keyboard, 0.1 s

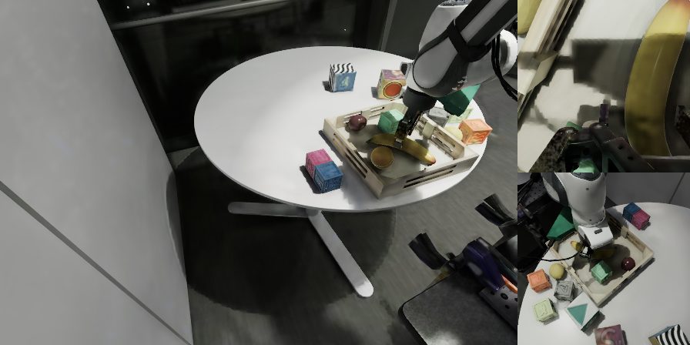R 377 510 597, 0 100 0, -67 0 -75, 64. Camera 547, -5 72 69, 100 7 0

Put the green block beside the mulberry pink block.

> a1 r16 w12 e4 z19
